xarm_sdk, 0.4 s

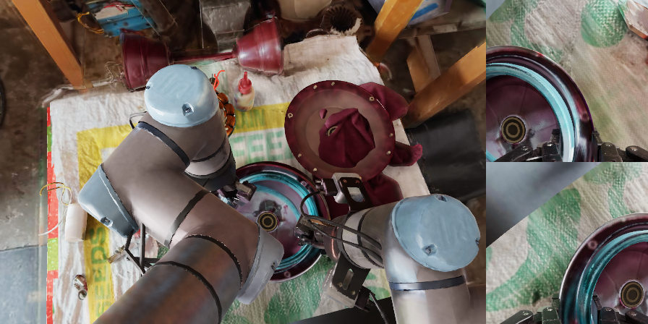R 315 -115 45, 11 17 -98, 56 80 20, 36. L 420 32 41, -13 -16 -98, 56 80 -21, 36. Camera 243 56 714, 33 -9 -94, -12 -99 5
right.set_servo_cartesian([315.0, -115.2, 44.6, 168.4, -0.1, 145.2])
right.set_gripper_position(351)
left.set_servo_cartesian([420.0, 32.1, 40.6, -168.1, -0.7, 144.9])
left.set_gripper_position(347)

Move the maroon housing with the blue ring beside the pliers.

right.set_servo_cartesian([312.4, -111.6, 60.0, 168.2, -0.2, 145.3])
right.set_gripper_position(3)
left.set_servo_cartesian([418.8, 34.5, 56.8, -168.2, -0.5, 145.0])
left.set_gripper_position(0)
